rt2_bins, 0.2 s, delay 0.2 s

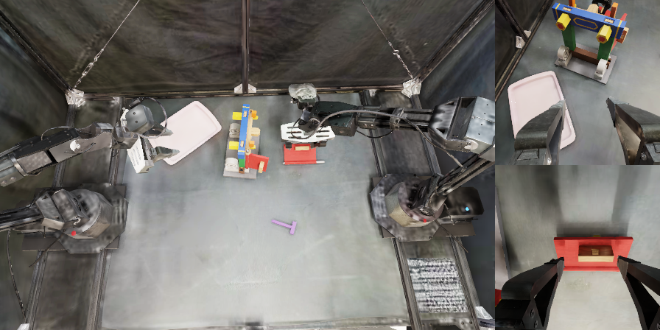R 195 -166 53, 7 1 -100, 0 -100 -1, 61. L 148 199 202, 26 -72 -64, -94 -33 -1, 50. Camera -171 24 869, 35 -2 -94, -4 -100 1

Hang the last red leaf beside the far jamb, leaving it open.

0 128 128 125 128 128 128 2 128 128 128 128 128 128 48
